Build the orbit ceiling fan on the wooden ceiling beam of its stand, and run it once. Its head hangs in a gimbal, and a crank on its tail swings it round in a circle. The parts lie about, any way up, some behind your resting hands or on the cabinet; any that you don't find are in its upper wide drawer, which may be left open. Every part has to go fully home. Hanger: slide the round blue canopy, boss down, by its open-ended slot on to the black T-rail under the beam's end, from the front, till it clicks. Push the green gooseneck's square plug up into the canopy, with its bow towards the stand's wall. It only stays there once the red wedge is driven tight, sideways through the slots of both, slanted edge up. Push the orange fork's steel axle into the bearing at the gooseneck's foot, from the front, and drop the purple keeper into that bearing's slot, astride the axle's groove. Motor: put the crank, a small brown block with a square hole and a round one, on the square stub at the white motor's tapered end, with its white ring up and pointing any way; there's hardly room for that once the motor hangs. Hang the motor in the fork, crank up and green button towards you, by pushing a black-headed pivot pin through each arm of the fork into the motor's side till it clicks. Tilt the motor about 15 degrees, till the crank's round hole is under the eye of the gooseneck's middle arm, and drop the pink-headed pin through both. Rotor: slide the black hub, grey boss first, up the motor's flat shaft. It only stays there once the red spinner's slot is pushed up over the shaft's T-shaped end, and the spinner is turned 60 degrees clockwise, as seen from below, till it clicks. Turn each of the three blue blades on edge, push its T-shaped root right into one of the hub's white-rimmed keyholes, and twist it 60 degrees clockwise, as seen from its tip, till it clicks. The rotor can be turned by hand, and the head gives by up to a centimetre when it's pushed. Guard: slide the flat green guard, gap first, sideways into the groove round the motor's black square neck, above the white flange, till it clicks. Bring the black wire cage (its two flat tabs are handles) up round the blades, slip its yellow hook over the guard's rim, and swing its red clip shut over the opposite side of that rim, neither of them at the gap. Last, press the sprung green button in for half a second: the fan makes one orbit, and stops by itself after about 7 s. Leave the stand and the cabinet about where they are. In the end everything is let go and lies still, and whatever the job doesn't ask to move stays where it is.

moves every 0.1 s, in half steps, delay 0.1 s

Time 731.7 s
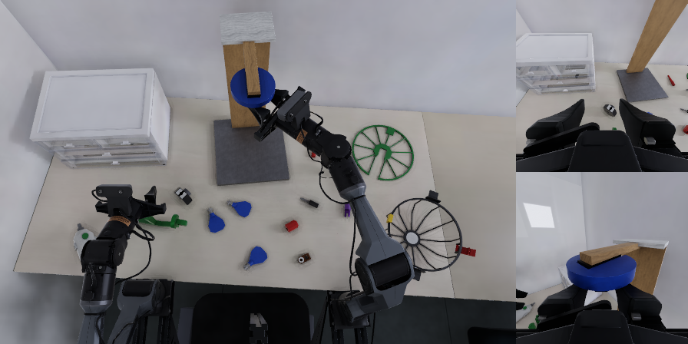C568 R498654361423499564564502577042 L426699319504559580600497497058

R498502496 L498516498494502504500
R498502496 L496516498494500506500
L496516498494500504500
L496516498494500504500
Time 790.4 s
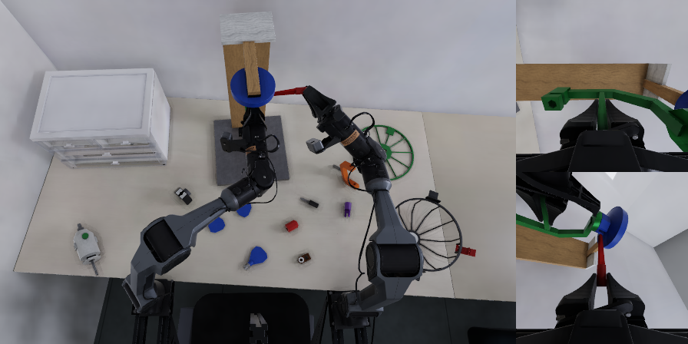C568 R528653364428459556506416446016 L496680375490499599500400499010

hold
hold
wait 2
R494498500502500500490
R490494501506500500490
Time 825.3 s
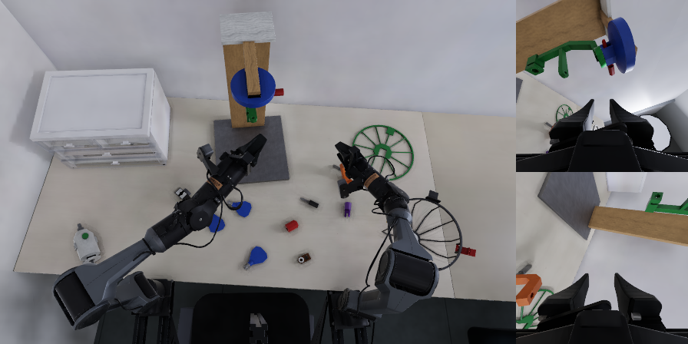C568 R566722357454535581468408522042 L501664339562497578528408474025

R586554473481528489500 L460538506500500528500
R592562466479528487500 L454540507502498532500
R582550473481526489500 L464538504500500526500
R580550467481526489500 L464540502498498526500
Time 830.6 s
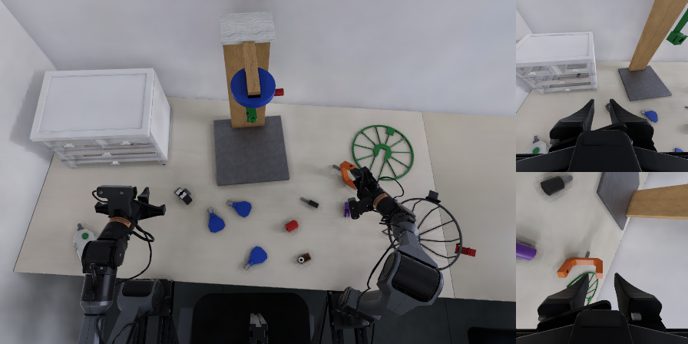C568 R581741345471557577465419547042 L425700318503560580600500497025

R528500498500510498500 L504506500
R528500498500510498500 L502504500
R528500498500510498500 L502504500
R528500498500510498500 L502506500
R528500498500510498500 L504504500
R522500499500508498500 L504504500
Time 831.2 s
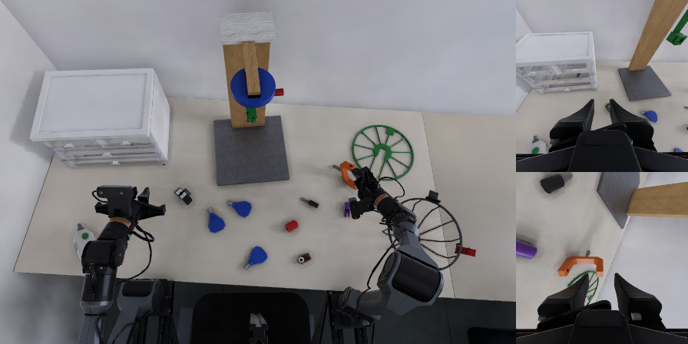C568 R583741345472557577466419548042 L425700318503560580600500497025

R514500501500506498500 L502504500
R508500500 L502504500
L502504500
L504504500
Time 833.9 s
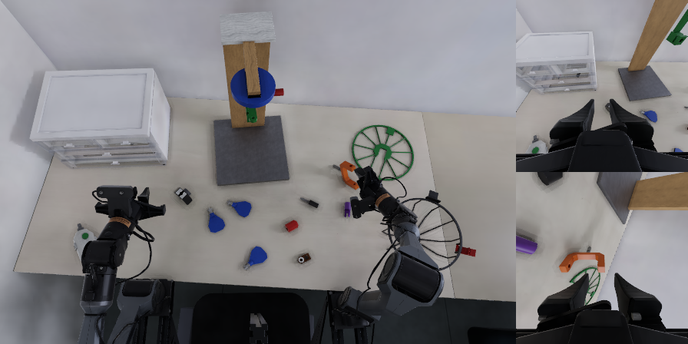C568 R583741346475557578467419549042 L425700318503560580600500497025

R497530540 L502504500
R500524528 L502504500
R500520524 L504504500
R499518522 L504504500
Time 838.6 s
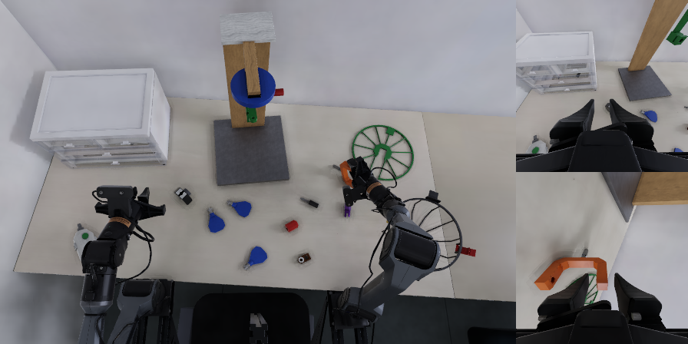C568 R582749357474557578467419548042 L425700318503560580600500497025

L504504502
L504504502
L502504500
L502504500
L502504500
L504504500
R500498498500500500460 L504504502
R500498498500500500460 L502504500
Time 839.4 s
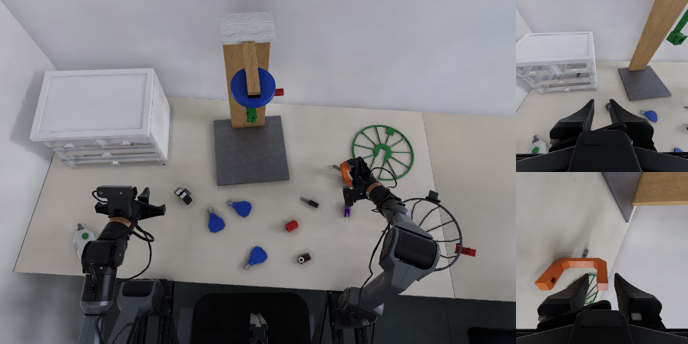C568 R582749357474557578466419548034 L425700318503560580600500497025

R502500500500500500474 L502504500
R502504498500502500485 L502504500
R502502498500502500485 L502504500
R500502500500500500485 L502504500
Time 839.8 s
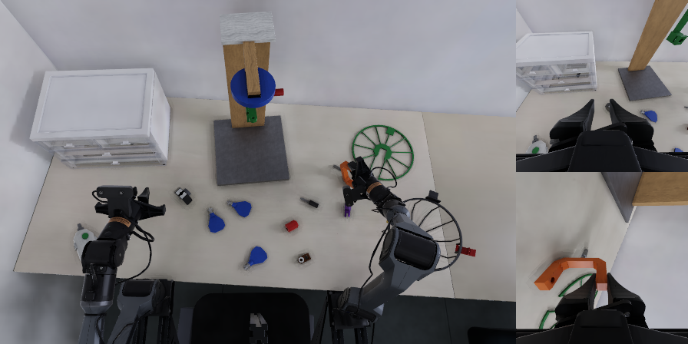C568 R582749357475557578466419548016 L425700318503560580600500497025

L504504502
L504504502
L502504500
L502504500
L502504500
L504504500
L504504502
L502504502
L502504500
L502504500
L502504500
L502504500
L504504500
R496474500 L504504502
R492450500502500502490 L502504502
R477428509505504510490 L502504500
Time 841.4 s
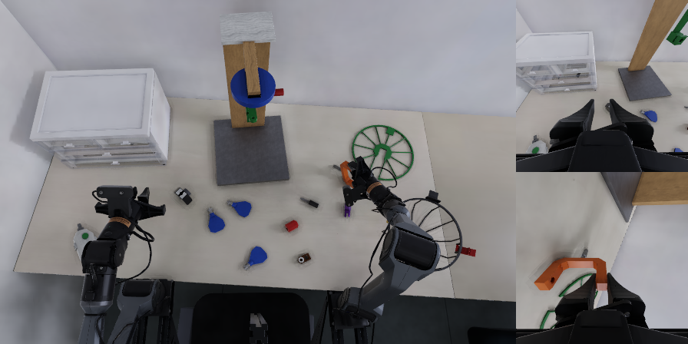C568 R581747356474557578467419548016 L425700318503560580600500497025

R465416518509506513490 L502504500
R446412531515510523490 L502504500
R430414538520512531490 L502504500
R422416539520516539490 L504504500
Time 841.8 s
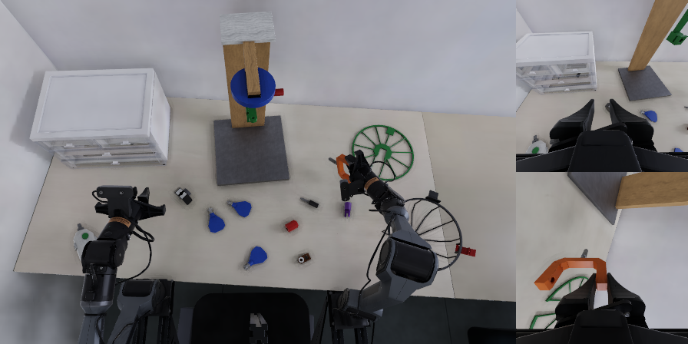C568 R573736360471549582478413544016 L425700318503560580600500497025

R420416537521518545490 L504504502
R422418531519520547490 L502504502
R423420523517518547490 L502504500
R429426514515518547490 L502504500
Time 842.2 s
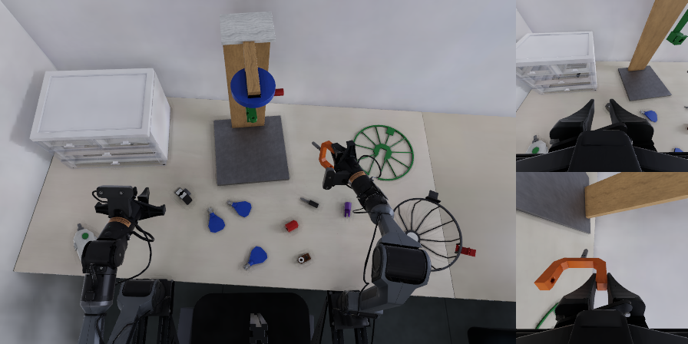C568 R559726365469534589505407537016 L425700318503560580600500497025

R432430508511518547490 L504504500
R434438500509518550490 L502504500
R437444494505518550490 L502504502
R441452488503518550490 L502504502
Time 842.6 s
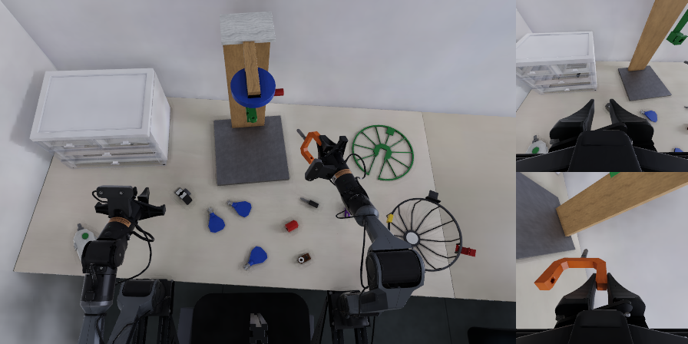C568 R548718367472523593533411532016 L425700318503560580600500497025

R445456483501516550490 L504504500
R448464477497516548490 L502504500
R450466475497516548490 L502504500
R452474469493516549490 L502504500
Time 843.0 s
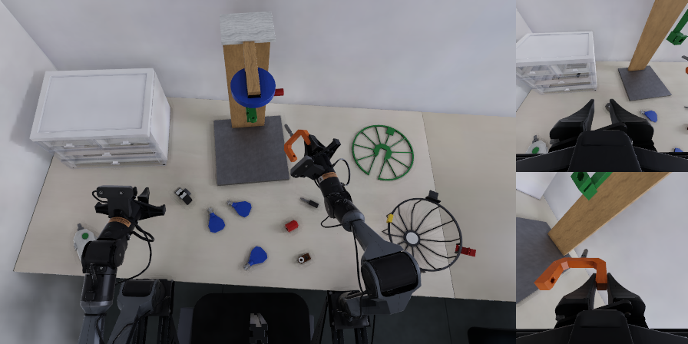C568 R539714364476518595558424529016 L425700318503560580600500497025

R454480467491516549490 L502504500
R455488461487516549490 L502504502
R457492459485516547490 L502504502
R457500453483516545490 L504504500
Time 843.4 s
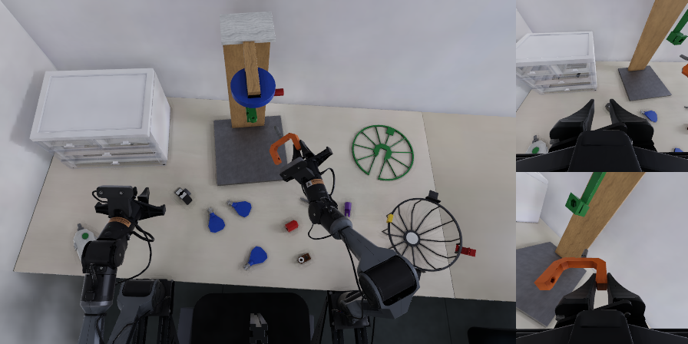C568 R531714358481521596578444528016 L425700318503560580600500497025

R459506448481514543490 L504504500
R457504447481514543490 L502504500
R455498449483514543490 L502504502
R449468459491516543490 L502504500
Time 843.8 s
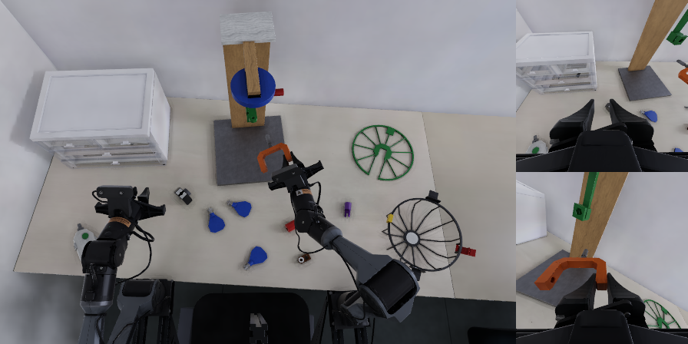C568 R524717351483528594590465526016 L425700318503560580600500497025

R446440469499518542490 L504504500
R445416479505520542490 L502504500
R447406483509522542490 L502504500
R458420495506518532490 L502504502
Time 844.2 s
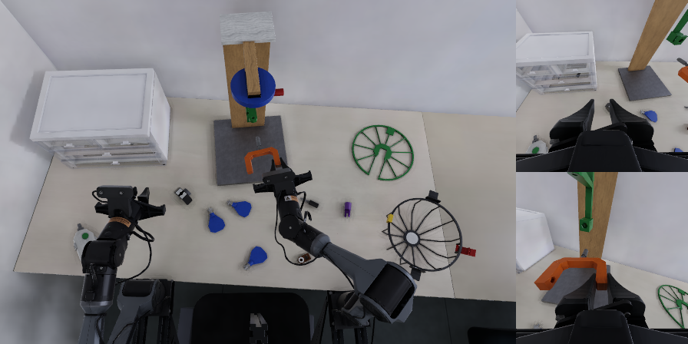C568 R514710345488528595598491515016 L425700318503560580600500497025

R468438506505512524490 L502504502
R481464513503506512490 L502504500
R489478517504502506490 L504504500
R491484517 L504504500
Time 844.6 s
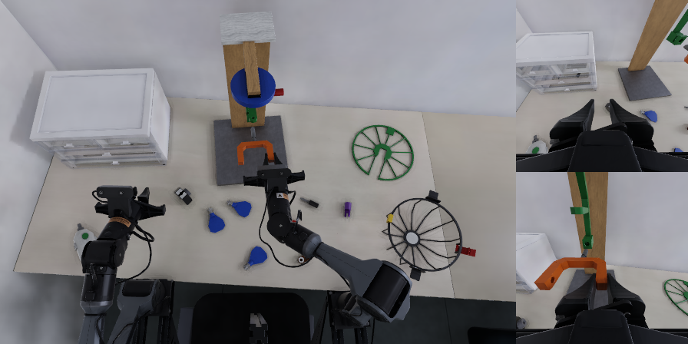C568 R510704346491527596600500509016 L425700318503560580600500497025

R493484520 L502504500
R495480522 L502504502
R493478516 L502504502
R491480509504496502490 L504504500
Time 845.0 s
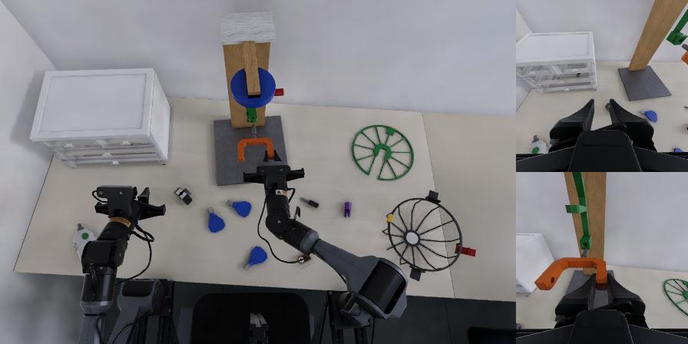C568 R511704349493527596600500507016 L425700318503560580600500497025

R488482505504494502490 L502504500
R488482505504494502490 L502504500
R488482505504494502490 L502504500
R488482505504496502490 L502504502
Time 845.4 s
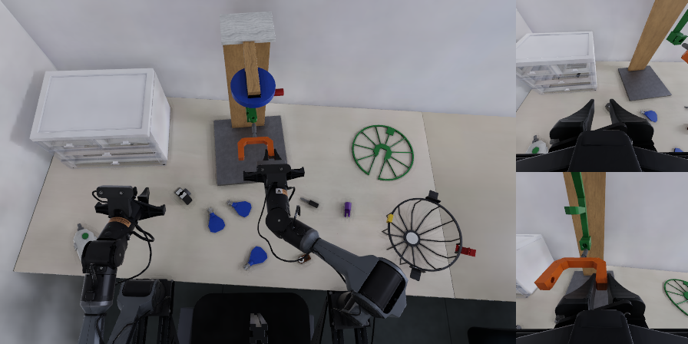C568 R511704349493527596600500507016 L425700318503560580600500497025

R488482503504496500490 L502504500
R490482503504494500490 L502504500
R490484503504496502490 L502504500
R490484503504496502490 L502504500
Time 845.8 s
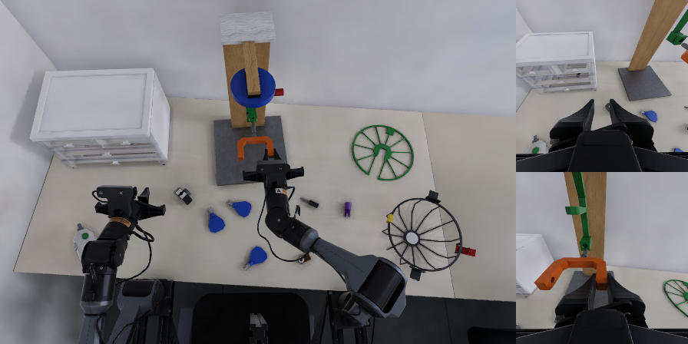C568 R511704349493527596600499507016 L425700318503560580600500497025

R490482503504496502490 L502504502
R490482503504496502490 L504504502
R490482503504496502490 L504504500
R490482503504496502490 L502504500
R490482503504496502490 L502504500
R490482503504496502490 L502504502
R490484503504496502490 L502504502
R492486500 L504504500
R494490500 L504504500
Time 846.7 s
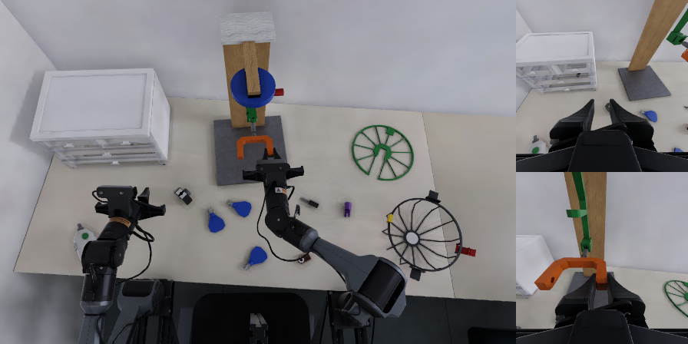C568 R510703349493526596600500507016 L425700318503560580600500497025

R494492500 L502504500
R494492500 L502504502
R494492500 L502504502
R494492500 L502504500
R494492500 L502504500
R496492500 L502504500
R498494500 L504504500
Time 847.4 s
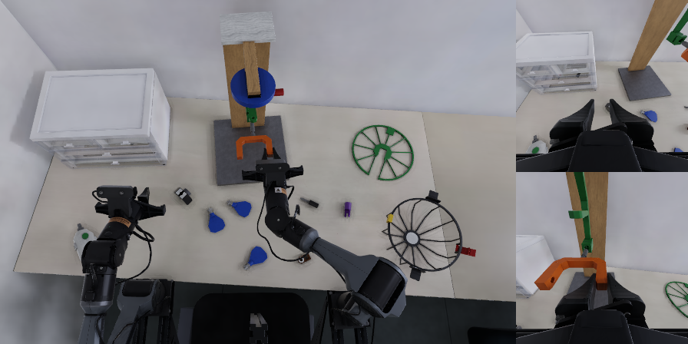C568 R510703349492525596600499509016 L425700318503560580600500497025

R500494500 L502504502
R500496500 L502504502
R500496500 L502504500
R500496500 L504504500
R500496500 L504504500
R500496500 L502504502
R500496500 L502504502
L502504500
L502504500
L502504500
L502504500
R504500504500498500490 L502504502
R508500507498498500490 L504504502
R511500509 L504504500
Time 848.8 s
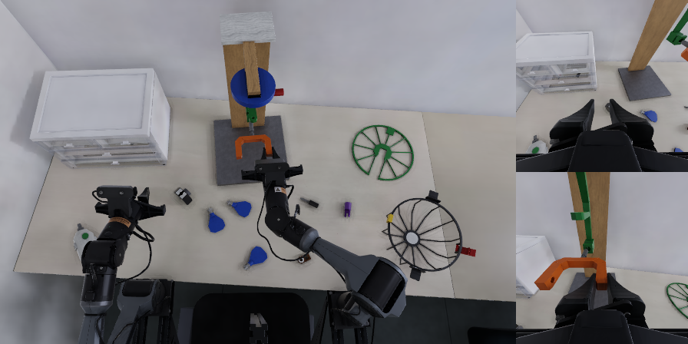C568 R509703350491525596600500510016 L425700318503560580600500497025

R508500505 L502504500
R506500502 L502504500
L502504500
R504498500 L502504502
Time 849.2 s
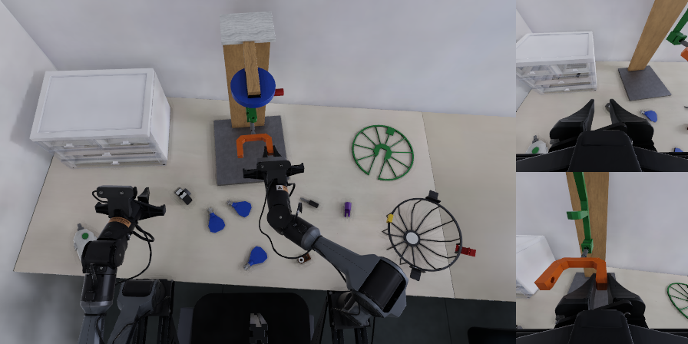C568 R510703351490526596600500510016 L425700318503560580600500497025

R504498500 L502504502
R504498500 L502504500
R504498500 L502504500
R504498500 L502504500
L502504500
L502504502
L504504502
L504504500
L502504500
R502504500 L502504500
R502504500 L502504500
R500504500 L504504502
R500504498 L502504502
R500504498 L502504500
R500504498 L502504500
R500504498 L504504500
R500504498 L502504500
R500504500 L502504502
R500504500 L502504502
L502504500
L502504500
L502504500
L504504500
L502504500
R500502504 L502504502
R499500508 L502504502
R499500510 L504504500
R497500514 L502504500
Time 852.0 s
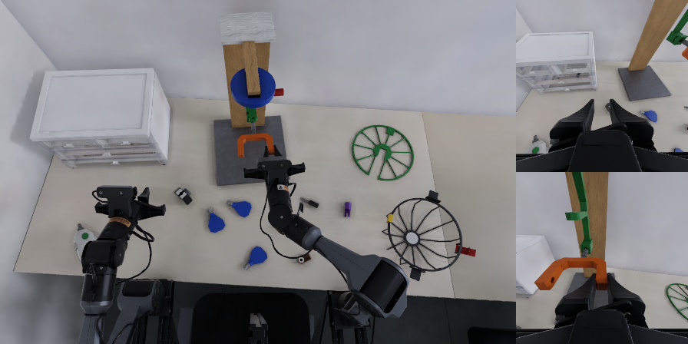C568 R511703351490526596600500510016 L425700318503560580600500497025

R493498516 L502504500
R487498519502502500490 L502504502
R489498515 L502504502
R493498510 L502504500
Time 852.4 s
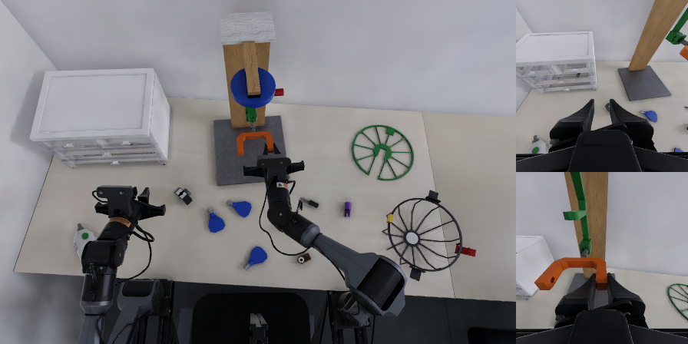C568 R510703353491526596600500510016 L425700318503560580600500497025

R497496508 L502504500
R496496506 L504504500
R496496506 L502504502
R498496506 L502504502
R498496506 L502504500
R498496506 L504504500
R498496506 L502504502
R498496506 L502504502
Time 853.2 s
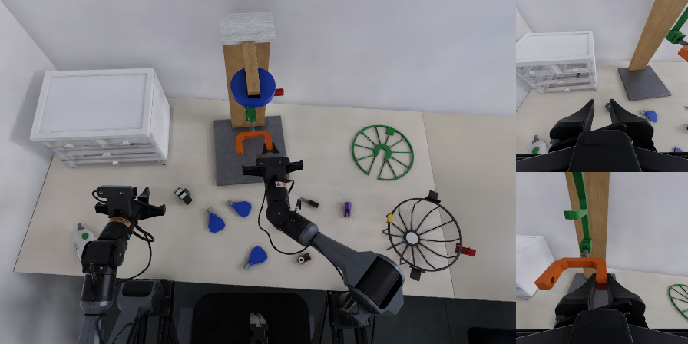C568 R509703353491526596600500510016 L425700318503560580600500497025

R498496504 L502504500
L502504500
L502504500
L502504500
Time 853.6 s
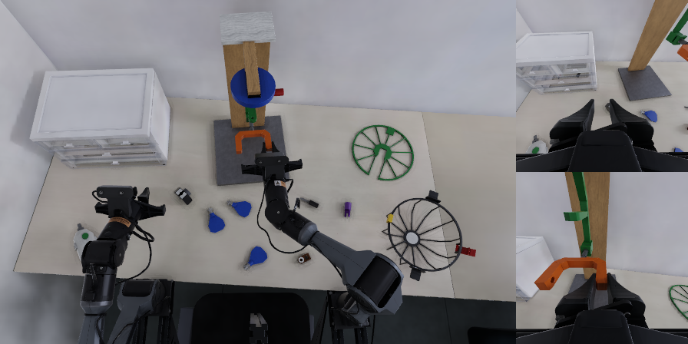C568 R509703354491525596600500509016 L425700318503560580600500497025

L504504502
R503498510 L502504502
R503498520500502500490 L502504500
R504498526 L502504500
R502498526 L502504502
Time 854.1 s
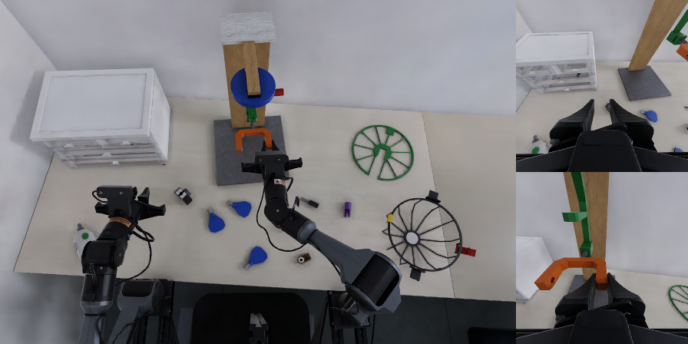C568 R509703356492525597600499508016 L425700318503560580600500497025

R498498526 L502504502
R498498526500500502490 L502504500
R500498524 L502504500
R499498522 L502504500
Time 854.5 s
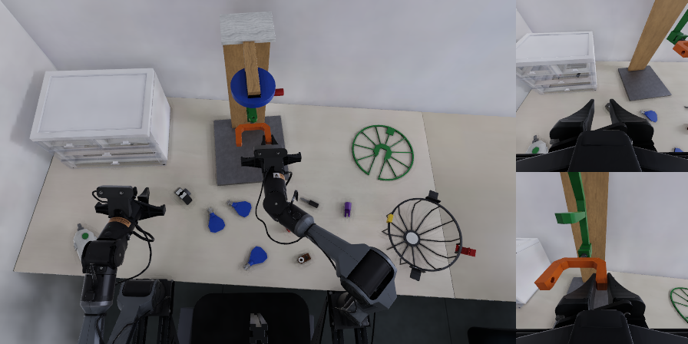C568 R509703360493525597600500507016 L425700318503560580600500497025

R499498520 L504504502
R499498520 L504504502
R501498520500500500490 L502504500
R501498518 L502504500
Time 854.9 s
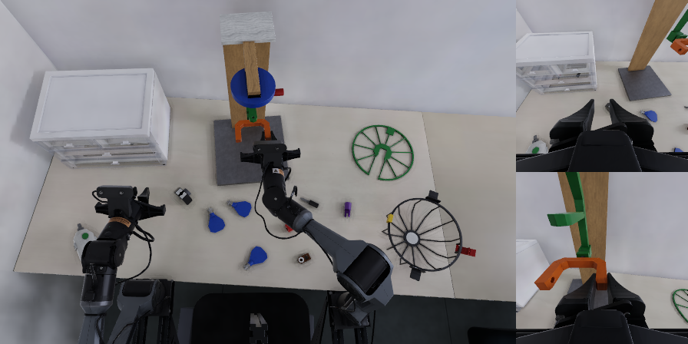C568 R509703363493525597600500507016 L425700318503560580600500497025

R501498512 L502504500
R502498506 L502504502
R502498504 L502504502
R502498504 L504504500
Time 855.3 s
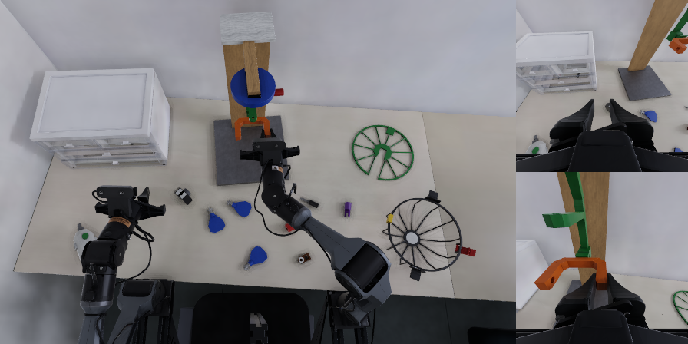C568 R508703364493524597600499507016 L425700318503560580600499497025

L502504500
L502504500
L502504500
L502504500
hold
L502504500
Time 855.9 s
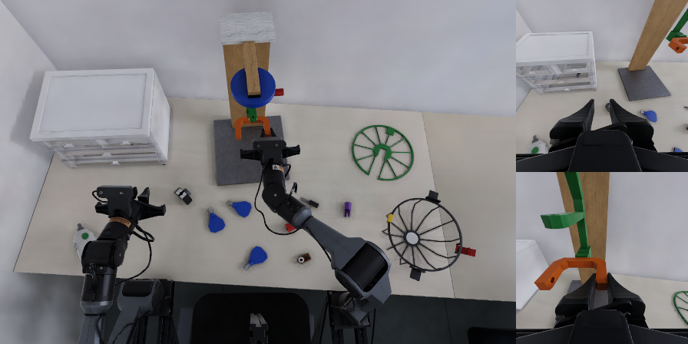C568 R509703365493525597600499508016 L425700318503560580600499497025

L500504500
L500504500
L502504500
R502500498 L502504500
R500500496 L502504500
hold
L502504500
L502504500
hold
L500504502
hold
hold
L502504500
L502504500
L502504500
L502504500
L502504500
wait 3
R500500500500500500514
R500500500500500500514
R500500500500500500510
R496506500
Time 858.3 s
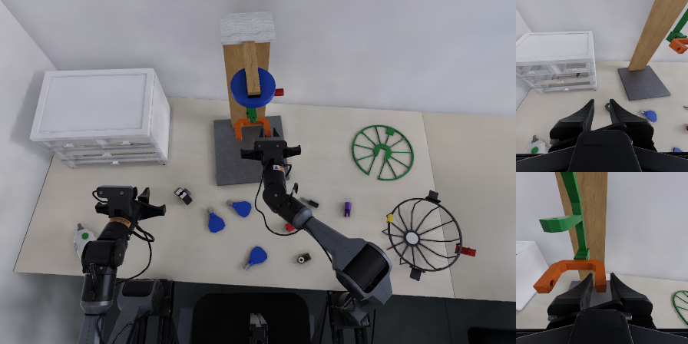C568 R509702364494524597600500507028 L425701318503560580600499497025

R494510500
R494510500
R494510500
R496508500
R495506490
R497504480
R499500460
R501496448
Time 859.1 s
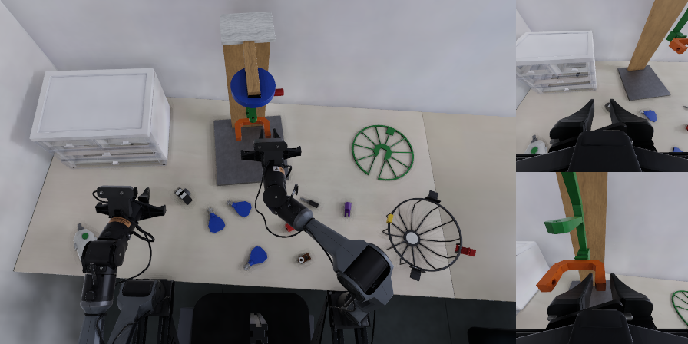C568 R509701362493524597600500507028 L425701318503561580600499497025

R495508444494494502519
R489520445490490503519
R475550455482482505509
R462572464474476508500
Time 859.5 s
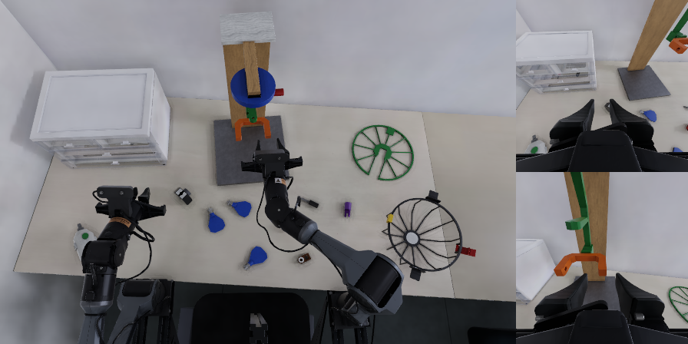C568 R509701353490526596599501510047 L425701318503561580600499497025

R462564476478478507500
R460570474474474508500
R464576474471474510500
R473564480474478508500
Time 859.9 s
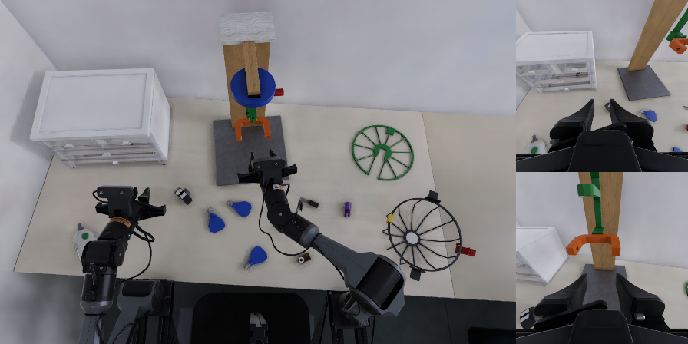C568 R504710349478536591598506521047 L425701318503561580600499497025

R481562489473476510500
R488566499471474510500
R499570518465470512500
R504570530465468512500
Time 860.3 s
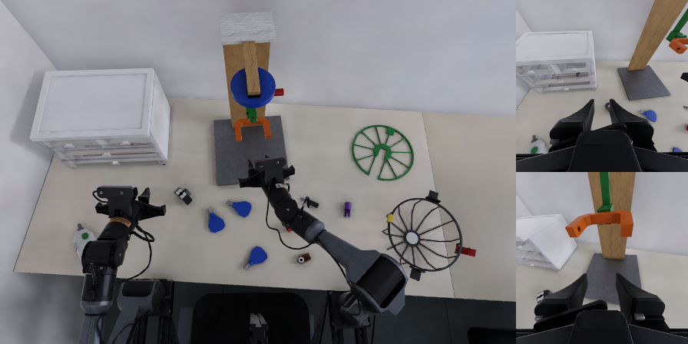C568 R502719348465546582594516531047 L425701318503561580600499497025

R526568530462470508500
R542558527462474508500
R539548518466480504500
R548550503466486498500
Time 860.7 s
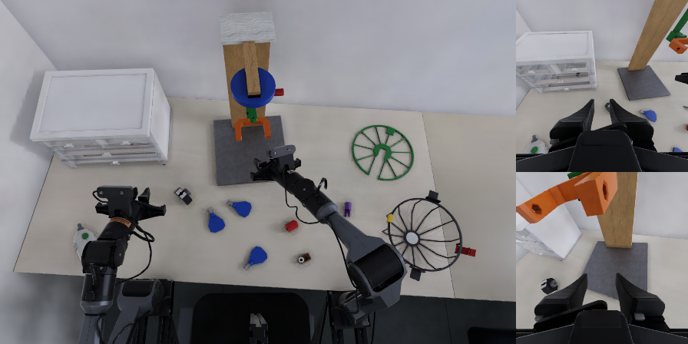C568 R508729354451559564587529540047 L425701318503561580600499497025

R556552497464492494500
R560552494466494494500
R565554488465498490500
R569554484463500490500
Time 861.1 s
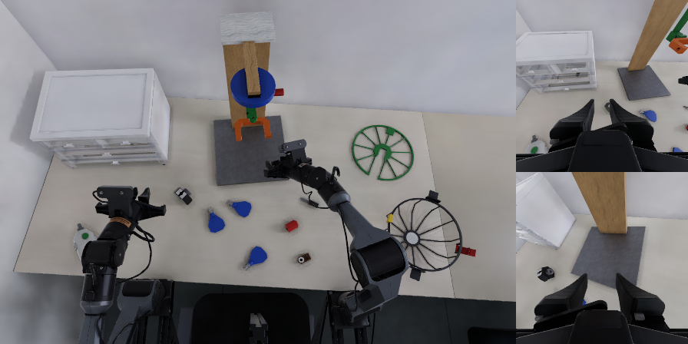C568 R518735353451570552587532537047 L425701318503561580600499497025

R569552482463502490500
R575550479463504488500
R577548477465506488500
R575546475467508488500
